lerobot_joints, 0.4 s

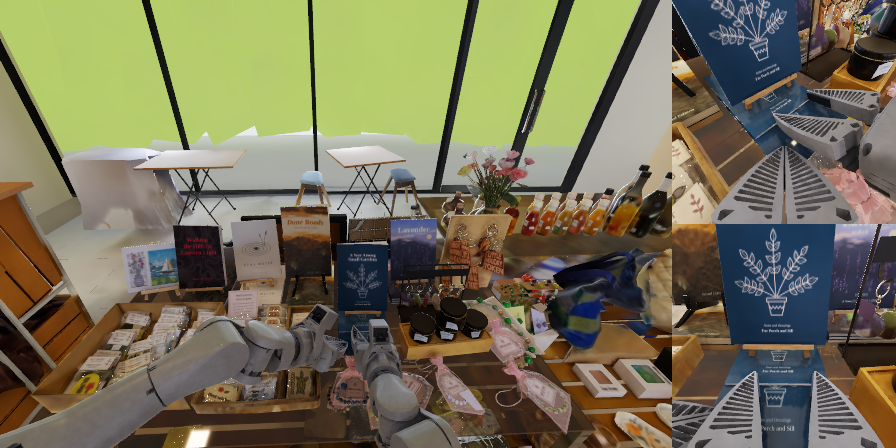R joints -67 -1 -23 -108 5 -28 -24, 569 -69 23, 88 2 -47, 2 -100 0, 70. L joints 34 44 44 -117 -51 48 12, 523 4 21, 53 -47 -70, -66 -75 0, 0. Base. Camera 48 24 675, 87 0 -50, 0 -100 0
{"right_j1.pos": -66.9, "right_j2.pos": -0.6, "right_j3.pos": -23.2, "right_j4.pos": -108.2, "right_j5.pos": 4.6, "right_j6.pos": -28.2, "right_j7.pos": -24.0, "right_grip.pos": 59, "left_j1.pos": 34.3, "left_j2.pos": 44.4, "left_j3.pos": 44.1, "left_j4.pos": -117.4, "left_j5.pos": -51.0, "left_j6.pos": 48.2, "left_j7.pos": 12.4, "left_grip.pos": 0, "forward.pos": 0.0, "left.pos": 0.0, "turn_left.pos": 0.0}

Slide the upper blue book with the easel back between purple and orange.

{"right_j1.pos": -63.4, "right_j2.pos": 0.3, "right_j3.pos": -22.6, "right_j4.pos": -104.9, "right_j5.pos": 5.1, "right_j6.pos": -28.6, "right_j7.pos": -23.4, "right_grip.pos": 59, "left_j1.pos": 34.2, "left_j2.pos": 44.3, "left_j3.pos": 44.2, "left_j4.pos": -117.3, "left_j5.pos": -51.2, "left_j6.pos": 48.7, "left_j7.pos": 12.5, "left_grip.pos": 0, "forward.pos": -0.2, "left.pos": -0.1, "turn_left.pos": 0.0}
